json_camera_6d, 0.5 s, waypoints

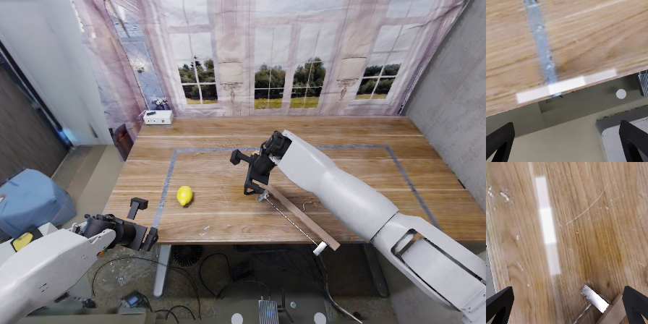R 21 69 835, -42 55 72, 19 -72 66, 89. L -317 232 759, 12 33 94, 96 21 -19, 89. Base. Camera 814, 0 -68 -73
{"right": {"position": [0.021, 0.069, 0.835], "rotation": [-0.889, -0.414, -0.194, 0.192, -0.722, 0.664], "gripper": 0.089}, "left": {"position": [-0.317, 0.232, 0.759], "rotation": [0.256, -0.923, 0.288, 0.959, 0.206, -0.192], "gripper": 0.089}, "base": [0.000, 0.000, 0.000]}

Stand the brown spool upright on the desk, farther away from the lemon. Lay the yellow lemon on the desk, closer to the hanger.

{"right": {"position": [0.021, 0.069, 0.835], "rotation": [-0.889, -0.415, -0.193, 0.193, -0.722, 0.664], "gripper": 0.089}, "left": {"position": [-0.317, 0.232, 0.759], "rotation": [0.256, -0.922, 0.289, 0.959, 0.206, -0.193], "gripper": 0.089}, "base": [0.023, -0.011, 0.000]}
